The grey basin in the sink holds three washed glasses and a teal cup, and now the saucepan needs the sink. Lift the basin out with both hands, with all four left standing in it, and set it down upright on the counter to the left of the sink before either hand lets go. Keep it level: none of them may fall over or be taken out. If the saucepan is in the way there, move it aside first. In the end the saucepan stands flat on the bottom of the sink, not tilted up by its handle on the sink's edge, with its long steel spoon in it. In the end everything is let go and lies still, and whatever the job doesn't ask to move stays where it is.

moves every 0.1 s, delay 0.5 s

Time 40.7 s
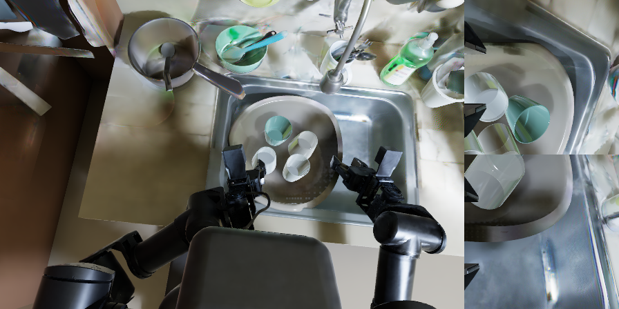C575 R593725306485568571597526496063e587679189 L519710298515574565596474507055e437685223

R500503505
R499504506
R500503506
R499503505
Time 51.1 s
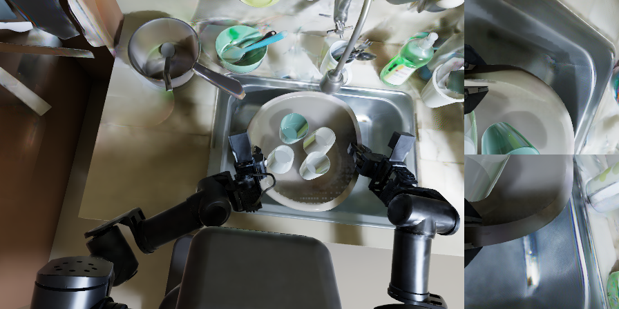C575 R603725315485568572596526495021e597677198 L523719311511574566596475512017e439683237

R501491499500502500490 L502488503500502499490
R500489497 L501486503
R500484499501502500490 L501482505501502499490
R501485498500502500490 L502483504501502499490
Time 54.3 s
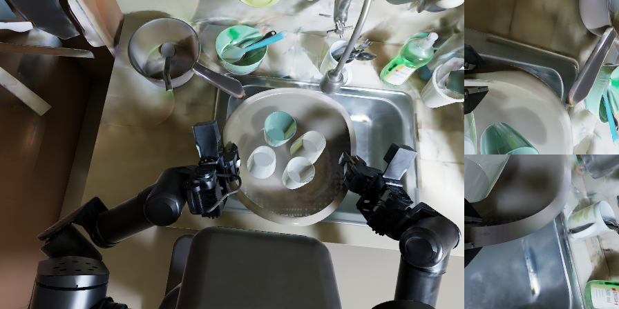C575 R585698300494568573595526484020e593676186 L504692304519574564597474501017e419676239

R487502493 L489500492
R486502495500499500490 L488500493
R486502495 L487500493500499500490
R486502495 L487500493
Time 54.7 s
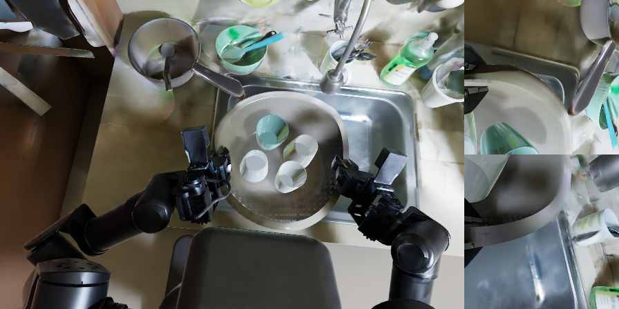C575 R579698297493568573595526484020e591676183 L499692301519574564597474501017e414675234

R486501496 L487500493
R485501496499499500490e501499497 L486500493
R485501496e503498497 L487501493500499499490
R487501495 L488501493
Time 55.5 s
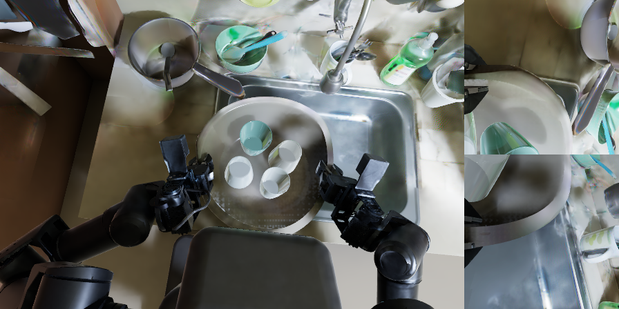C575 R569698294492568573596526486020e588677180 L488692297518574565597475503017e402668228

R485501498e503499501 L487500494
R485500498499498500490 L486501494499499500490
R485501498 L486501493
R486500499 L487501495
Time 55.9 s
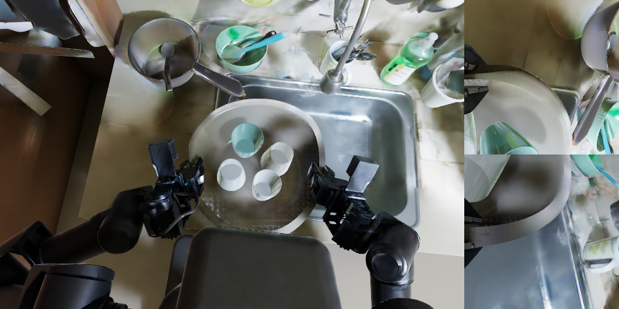C575 R563698293491568573596526487020e587677180 L483692295517574565597474504017e396663224

R485501499500499500490 L486501495500499500490
R485500500e502500503 L486501495
R485500500500498500490e503500504 L486500495
R484501500 L486501495500499500490
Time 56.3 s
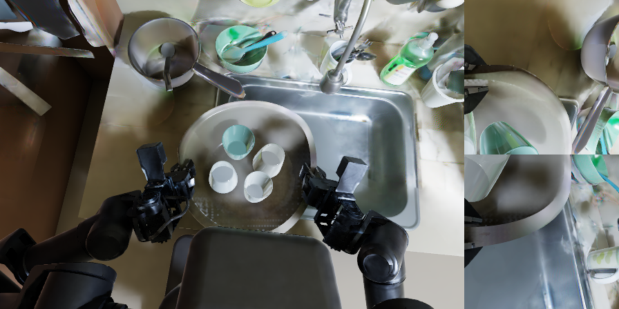C575 R557698292490568572596526488020e587677180 L477692293516574565596474505017e391657220

R485501500 L486501495
R484501500500499500490 L485501495499499500490
R484501500e501502506 L485501495e491479493
R485501500500498500490e503501507 L486502494499499500490e493481492
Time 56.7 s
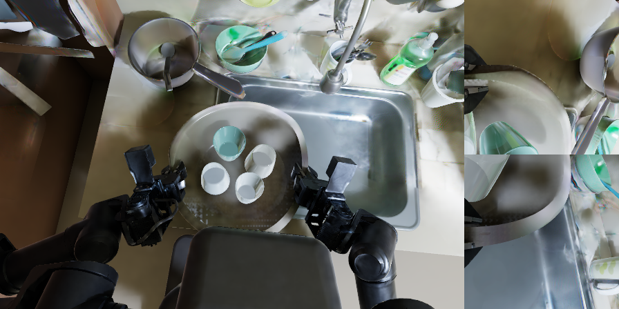C575 R552698292489568572596526490020e586678182 L471692292515574566596474507017e386650218

R485501500 L486502494499498500490
R485501500 L486501495
R484501500499498500490 L485501495
R484501501e500503510 L485502495500498500490
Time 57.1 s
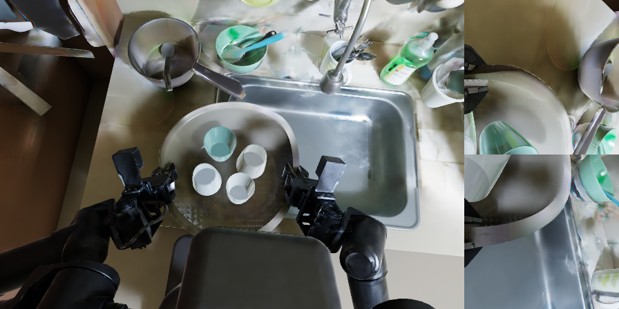C575 R546698292488568572596526491020e584679183 L465691291514574566596474508017e381640217

R484501501500498500490e501502510 L484502495
R483501501 L485502495
R484501500500498499490 L485501495499499500490
R484500500 L485501495499498500490
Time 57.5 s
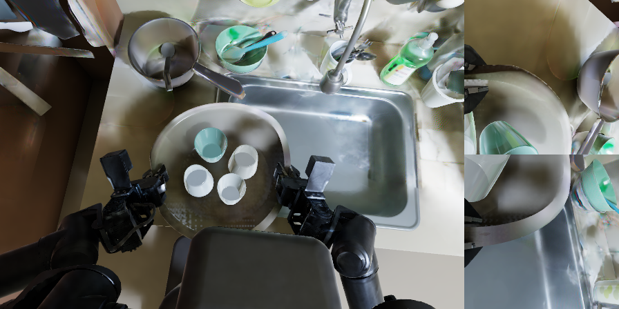C575 R540698293487568572596526493020e584680185 L460692290513574566596474510017e379633213

R484500501500498500490 L485501495
R483500501e502502511 L485502495
R484500501500498500490e504501512 L485502496499498500490
R484500501 L485501496
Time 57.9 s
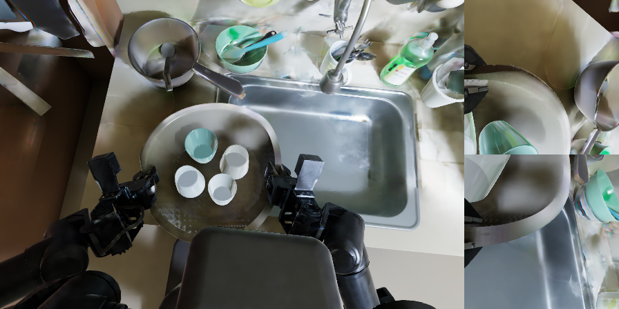C575 R534698293485568572596526495020e583681188 L454692289512574567596474512017e379630205

R483500501 L485501496
R483501501500498500490 L484501496500498500490
R483501501e500502512 L485501495
R484500501500498500490e502501513 L485501496
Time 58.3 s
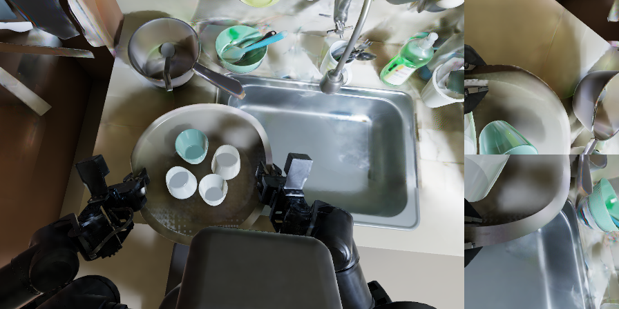C575 R528698294484568571596526497020e581682191 L448692288511574567596474513017e380627197

R484500501 L485501497499499500490
R484500501500498499490 L485502496
R483500501 L485501497500498500490e508498485
R483500502500498500490e498501514 L485501496e508498485
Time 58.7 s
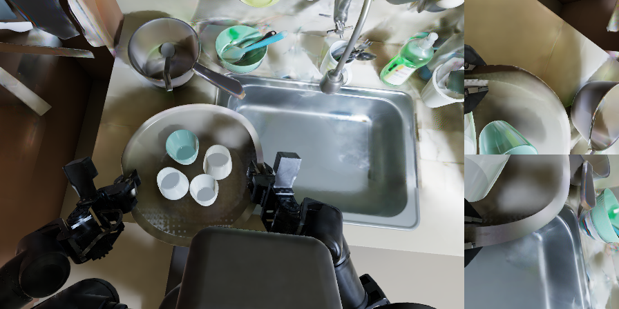C575 R522698294483568571596526498020e579683195 L442692287509574567595474516017e382624190

R483500502e501501515 L485501497
R483499502500498500490 L485501498499499500490
R483500501 L485501497499498500490
R484500501500498500490 L485501497
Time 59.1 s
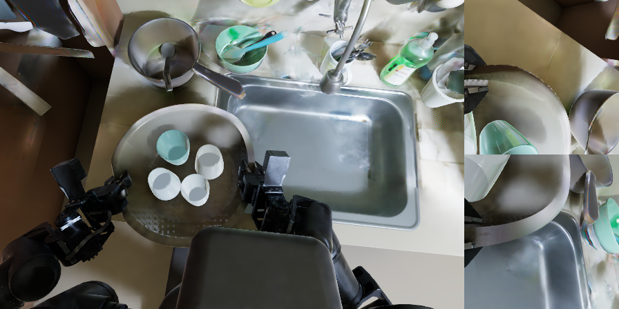C575 R517698295482568571597526500020e579683199 L437692286509574567595474517017e384622185

R483500501e497500513 L485501497
R483500502e498500515 L485501498499499500490
R483499503500498499490 L485501498e506499492
R484499503 L486501498500498500490e506500491
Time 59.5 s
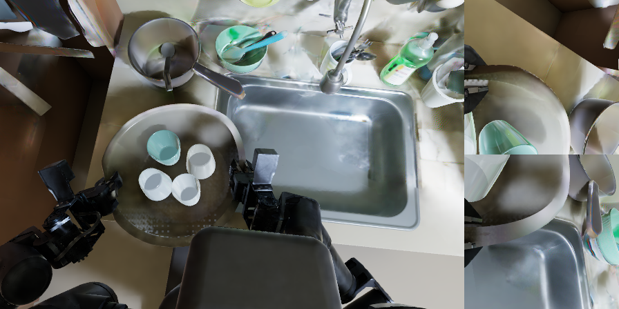C575 R511698296480568570597526502020e577684203 L431692286507574567595474519017e386620180

R484499503501498500490 L485500499
R483499502e496500512 L485500499
R483500502e497499515 L484501499
R484499502500498500490 L485501498499498500490
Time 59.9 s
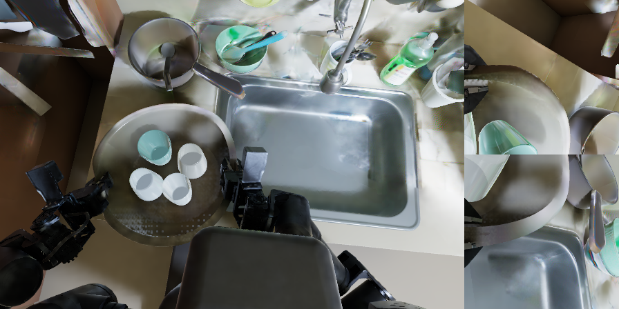C575 R505699297479569570596526503020e575684207 L425692285506574567594474520017e388618178

R484499503 L486501499
R483500503 L485501500
R483500503500498499490 L485501501
R485500503e497498516 L486501500e502502497
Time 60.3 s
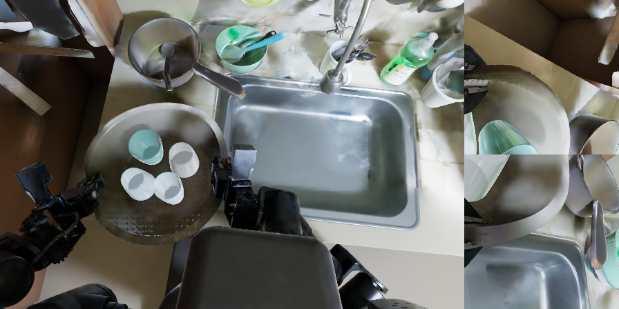C575 R499699298478568570596526504020e573684211 L419692285505574567594474521017e389617175

R486499503e500497517 L488501500e502503497
R488499503 L490501501500499500490
R489499503 L491501501
R489499502 L491501501
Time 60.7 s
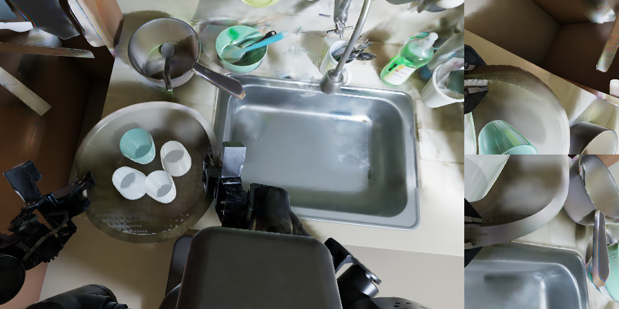C575 R493699299477568569596526506020e570684215 L414692286504574567594474523017e390616175

R490499502e501497512 L492500501
R491499502e504497514 L493500500500499499490
R494499502501498500490 L496501500
R496501501 L498503500
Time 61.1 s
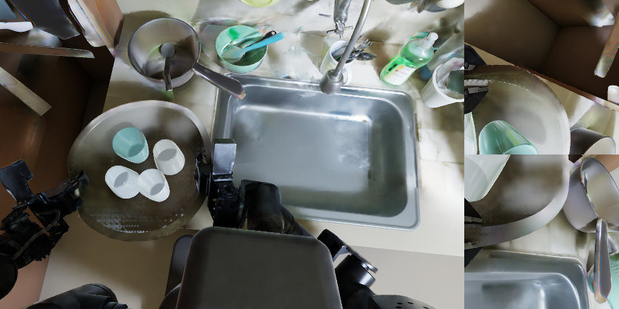C575 R489699301477569569596526507020e569683220 L410692286503574567594475523017e390617174

R497504500 L498504500
R496505500 L498505500
R496505500e504497508 L498504500
R496504500e505497510 L498504500
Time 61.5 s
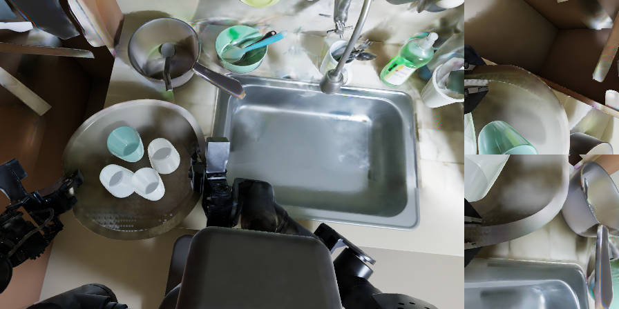C575 R485699302476569569596526507020e568683224 L406692287503574567594475524017e390617174

R497504500 L498504500
R497504500 L498505500
R497505500 L498505500
R497504500 L498504500
